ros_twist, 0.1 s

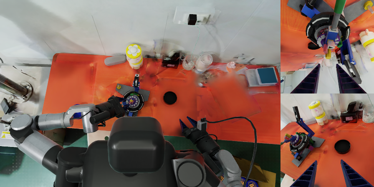R 226 -279 214, 82 42 -39, 32 -90 -29, 50. L 324 39 208, 42 -51 -75, 86 49 15, 35. Camera 41 -34 1244, 31 0 -95, -1 -100 0

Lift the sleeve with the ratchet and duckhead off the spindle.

right_twist: {linear: {x: 0.000, y: 0.000, z: 0.000}, angular: {x: 0.00, y: 0.00, z: 0.00}}
right_gripper: {position: 0.050}
left_twist: {linear: {x: 0.037, y: -0.042, z: -0.048}, angular: {x: 0.00, y: 0.00, z: 0.00}}
left_gripper: {position: 0.036}
